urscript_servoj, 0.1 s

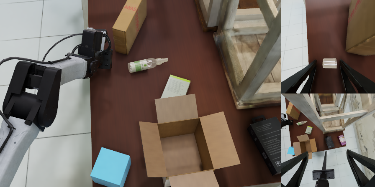R joints -14 78 99 -84 -6 -12, 278 -360 496, 48 0 -88, -1 -100 0, 98. L joints -15 177 132 0 -6 -7, 652 163 13, 70 -6 -71, -9 -100 0, 56. Camera 0 -4 850, 51 2 -86, 1 -100 -1
servoj([-0.2377, 1.3566, 1.7353, -1.4628, -0.1052, -0.2043]) # right
rq_move(0) # right
servoj([-0.2579, 3.0937, 2.3105, -0.0081, -0.1134, -0.1147]) # left
rq_move(109) # left

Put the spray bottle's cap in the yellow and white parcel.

servoj([-0.2580, 3.0905, 2.3119, -0.0069, -0.1125, -0.1142]) # left
